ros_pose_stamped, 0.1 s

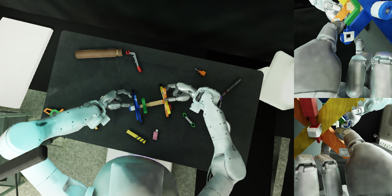R 451 -71 112, -54 82 -22, -68 -27 68, 23, tips -48 -80 197, -46 -112 198, -27 -79 96, -7 -82 91, 12 -87 82. L 401 99 139, -3 -92 -38, 67 26 -69, 42, tips -54 69 196, -53 121 196, -26 78 96, -7 82 92, 11 86 82. Camera 381 10 1287, 4 1 -100, 16 -99 0
right_pose: {position: {x: 0.4511, y: -0.0706, z: 0.1119}, orientation: {x: -0.498, y: 0.600, z: 0.622, w: 0.069}}
right_gripper: {position: 0.0233}
right_thumb: {thumb_x: -0.0482, thumb_y: -0.0801, thumb_z: 0.1974}
right_index: {index_x: -0.0456, index_y: -0.1118, index_z: 0.1980}
right_middle: {middle_x: -0.0271, middle_y: -0.0787, middle_z: 0.0959}
right_ring: {ring_x: -0.0067, ring_y: -0.0817, ring_z: 0.0913}
right_little: {little_x: 0.0123, little_y: -0.0870, little_z: 0.0820}
left_pose: {position: {x: 0.4014, y: 0.0990, z: 0.1395}, orientation: {x: 0.308, y: 0.772, z: -0.523, w: 0.190}}
left_gripper: {position: 0.0421}
left_thumb: {thumb_x: -0.0543, thumb_y: 0.0689, thumb_z: 0.1962}
left_index: {index_x: -0.0527, index_y: 0.1209, index_z: 0.1964}
left_middle: {middle_x: -0.0264, middle_y: 0.0784, middle_z: 0.0964}
left_ring: {ring_x: -0.0070, ring_y: 0.0817, ring_z: 0.0917}
left_little: {little_x: 0.0113, little_y: 0.0862, little_z: 0.0822}

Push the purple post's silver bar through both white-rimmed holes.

right_pose: {position: {x: 0.4511, y: -0.0707, z: 0.1120}, orientation: {x: -0.498, y: 0.600, z: 0.622, w: 0.069}}
right_gripper: {position: 0.0000}
right_thumb: {thumb_x: -0.0482, thumb_y: -0.0799, thumb_z: 0.1975}
right_index: {index_x: -0.0454, index_y: -0.1112, index_z: 0.1978}
right_ring: {ring_x: -0.0066, ring_y: -0.0816, ring_z: 0.0914}
left_pose: {position: {x: 0.4049, y: 0.0984, z: 0.1384}, orientation: {x: 0.300, y: 0.767, z: -0.533, w: 0.192}}
left_gripper: {position: 0.0454}
left_thumb: {thumb_x: -0.0542, thumb_y: 0.0691, thumb_z: 0.1962}
left_index: {index_x: -0.0526, index_y: 0.1206, index_z: 0.1963}
left_middle: {middle_x: -0.0263, middle_y: 0.0783, middle_z: 0.0965}
left_ring: {ring_x: -0.0070, ring_y: 0.0816, ring_z: 0.0918}
